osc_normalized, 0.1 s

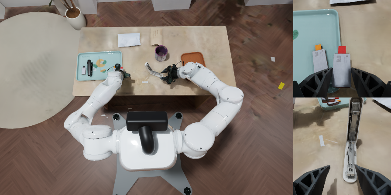R 481 -111 51, 22 70 -68, 95 -30 -1, 42. L 503 186 52, 59 -2 -80, -2 -100 1, 30. Camera -39 -3 1189, 30 0 -95, -1 -100 -1

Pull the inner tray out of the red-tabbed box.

[-0.123, 0.165, 0.007, 0.003, 0.008, 0.056, -0.07, -0.050, -0.064, -0.007, -0.002, -0.002, -0.258, 0.49]
